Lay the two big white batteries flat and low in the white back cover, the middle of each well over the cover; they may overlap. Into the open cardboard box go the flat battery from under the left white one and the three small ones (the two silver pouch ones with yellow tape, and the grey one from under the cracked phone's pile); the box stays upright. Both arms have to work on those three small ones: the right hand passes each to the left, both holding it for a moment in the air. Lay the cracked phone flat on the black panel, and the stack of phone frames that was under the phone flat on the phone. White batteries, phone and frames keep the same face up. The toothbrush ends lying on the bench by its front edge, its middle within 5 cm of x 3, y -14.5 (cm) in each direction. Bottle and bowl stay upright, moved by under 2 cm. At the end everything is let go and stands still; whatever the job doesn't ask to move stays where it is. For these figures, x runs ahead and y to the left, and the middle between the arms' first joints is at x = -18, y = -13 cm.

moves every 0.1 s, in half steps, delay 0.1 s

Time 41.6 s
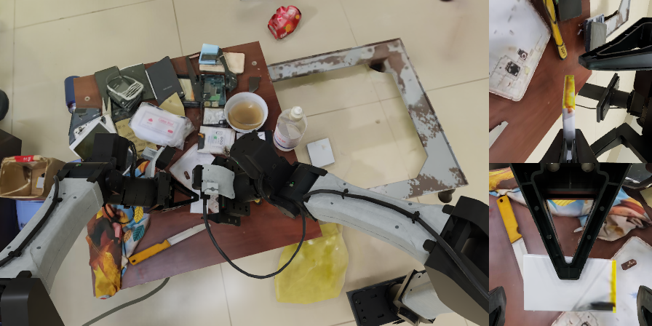C571 R483669286422563496497501600088 L478670286586551502551414503006

R545466501498502499500 L507486498501500492494
R566458502493520491500 L479474498500500494494
R571458505490536483500 L452462496
R564484506483558472460 L409458511505492509494
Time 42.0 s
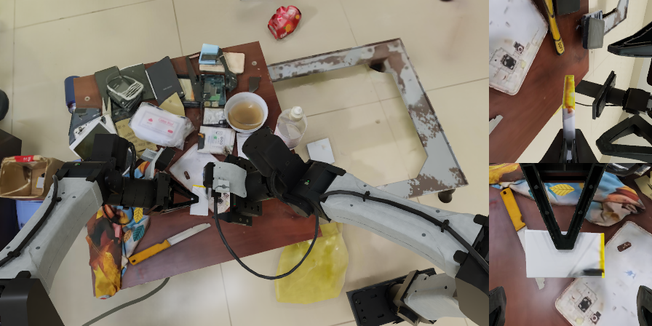C571 R490664285425567499501504600088 L478669284587549499549413508006

R556508511478576463460 L381464528512488524494
R552526514475588456474 L369482532508482544494
R548522515476592456492 L365498532504478560494
R538502528483596461500 L362506527496474569494
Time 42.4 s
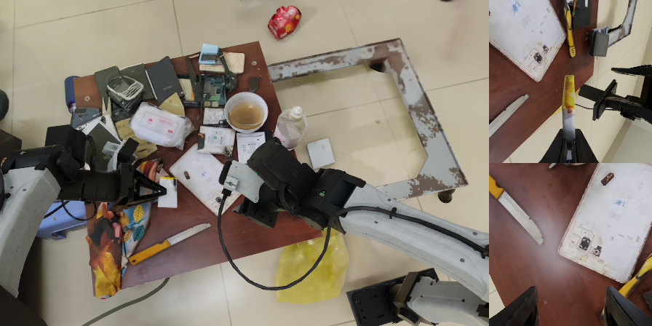C571 R503667283447584510535511593043 L460662287581558507557419514006

R534500533485600462500 L357504523490470574494
R531516531487594463500 L351498523488466575494
R525532529486588464500 L347498521487464577494
R510540528494566478500 L343500522485462576494
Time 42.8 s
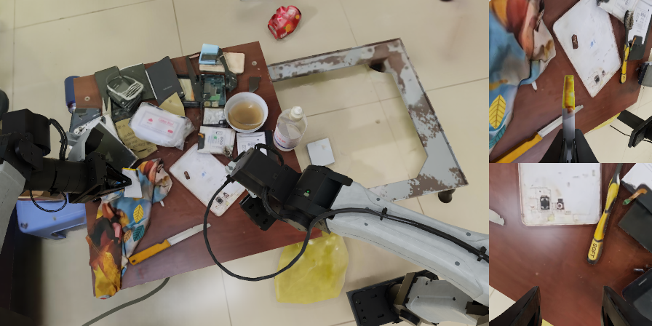C571 R511668284477596518572504569041 L441662292557581514577442526006

R495542528500544489500 L342506519482460577494
R490530520501526496500 L338512518481460576494
R488518515503516499500 L335514514478458577494
R487510510503510499500 L334510512478458577494
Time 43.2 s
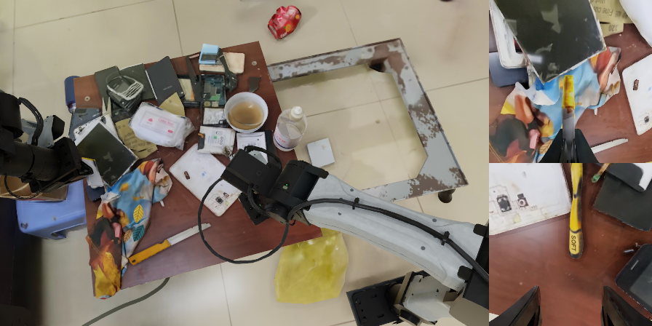C571 R513673287489598519585499552041 L420661297523596516586472543006

R487508510503508499500 L331504513480458578495
R486508507503506499500 L334504505483460571495
R486508507 L335506497483464564495
R487506506 L360508483485474548495
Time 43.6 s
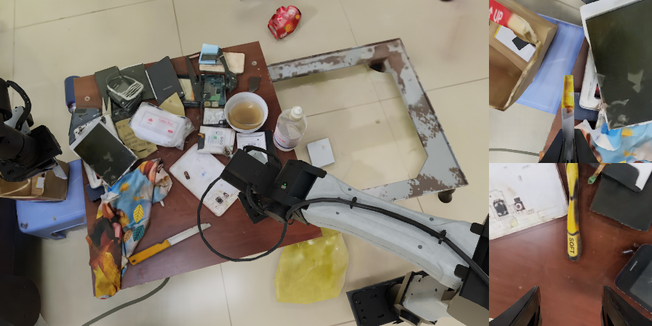C571 R513673287490597520586499550041 L403662301493599510582500557006

R490502504 L384506478490482535495
R494498504 L424500481493490523494
L451496489495496517494
L468496494497500514494
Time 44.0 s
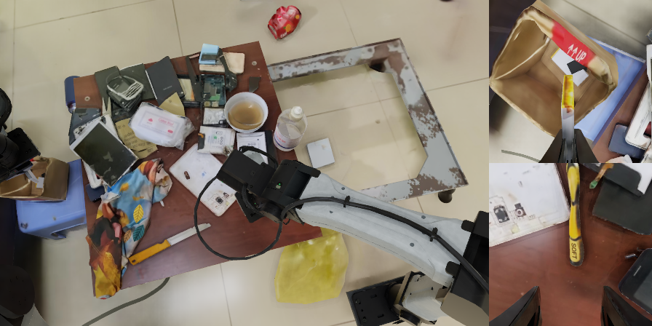C571 R512674288491597521587498549041 L387663299477597504574515566006

L474498496496500511494
L474500494496500511494
L474498494496500511494
L479500494496500509494
